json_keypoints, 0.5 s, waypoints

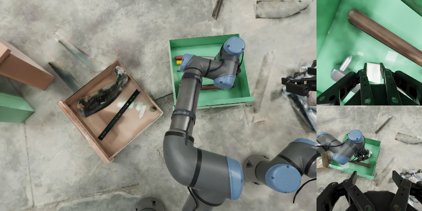R 372 -363 433, 51 0 -86, 0 -100 1, 87. L 554 -278 28, -3 1 -100, -29 96 1, 35. Camera 360 113 1027, 13 -5 -99, -36 -93 0
{"right": {"points": [311.4, -362.6, 536.4, 371.8, -309.4, 432.6, 372.3, -416.5, 433.3]}, "left": {"points": [557.9, -278.5, 147.4, 546.1, -251.6, 27.9, 562.2, -304.3, 27.1]}}

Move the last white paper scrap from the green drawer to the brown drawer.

{"left": {"points": [548.9, -270.0, 175.7, 541.7, -260.0, 55.9, 548.6, -278.8, 55.6]}}
